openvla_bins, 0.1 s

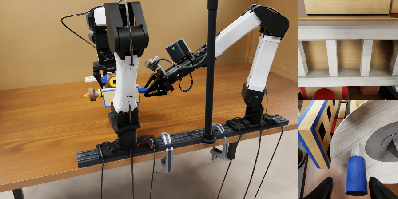R -10 -27 978, -83 55 5, -19 -37 91, 40. L -141 -53 981, 11 90 43, 98 -16 10, 63. Camera 517, -1 -92 -40

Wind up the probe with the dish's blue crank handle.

131 128 129 128 128 129 108 128 128 128 128 128 128 60
